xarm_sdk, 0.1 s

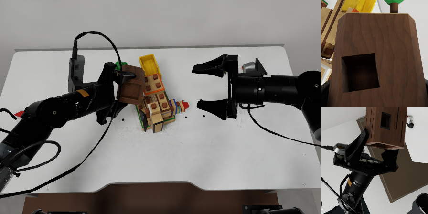R 278 -88 375, 25 93 -28, -35 -19 -92, 99. L 322 91 307, 56 -62 -55, 50 -27 82, 72. Camera -1 4 850, 44 0 -90, -2 -100 -1
right.set_servo_cartesian([278.0, -87.8, 374.9, -107.2, 16.1, -20.2])
right.set_gripper_position(843)
left.set_servo_cartesian([322.0, 90.5, 306.7, 123.7, 9.3, 47.9])
left.set_gripper_position(615)

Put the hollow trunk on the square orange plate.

right.set_servo_cartesian([270.6, -67.3, 395.9, -100.9, 22.4, -15.7])
right.set_gripper_position(850)
left.set_servo_cartesian([295.6, 65.4, 348.9, 113.7, 14.4, 44.4])
left.set_gripper_position(262)
